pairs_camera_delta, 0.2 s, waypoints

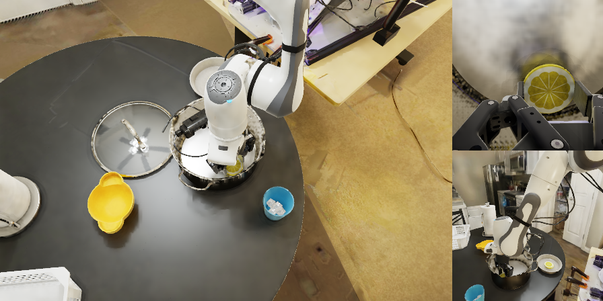R 18 39 956, 6 47 88, 82 -53 23, 57. Camera 904, 0 -44 -90

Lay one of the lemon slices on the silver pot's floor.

position x=-1 y=+11 z=+3 rotation rx=-1.2 ry=-0.5 rz=+0.2 grip=-40
